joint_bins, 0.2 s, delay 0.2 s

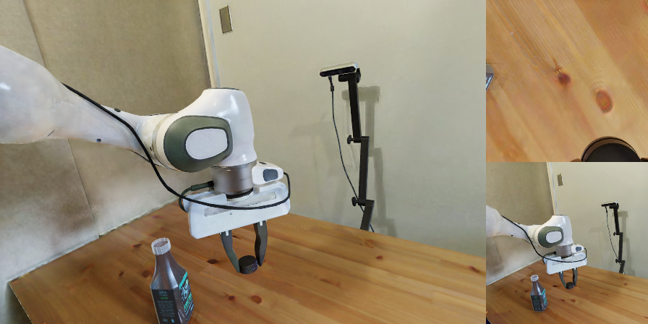R joints -2 1 -16 -114 -2 114 -26, 529 -180 132, -2 -2 -100, 81 -58 0, 41. Camera 166 -479 472, 76 59 -27, 58 -81 -12

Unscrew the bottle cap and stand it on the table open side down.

125 140 127 129 134 137 136 110
